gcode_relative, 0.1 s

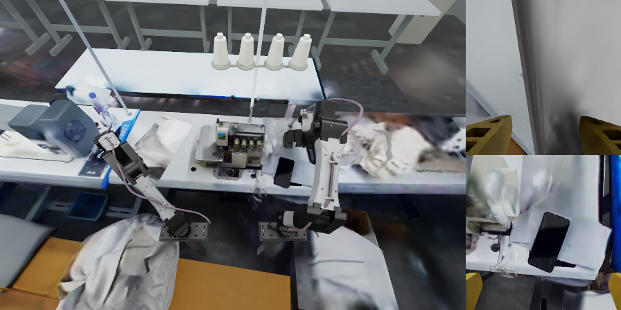R 272 -259 310, 48 1 -88, 1 -100 0, 94. L 307 506 17, -8 -17 -98, 92 -39 0, 49. Camera -190 21 929, 54 -2 -84, -1 -100 2

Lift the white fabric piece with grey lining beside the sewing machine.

T2 G91 G1 X-0.2 Y0.4 Z-0.3 A-0.1 B0.1 C0.0 S48.2
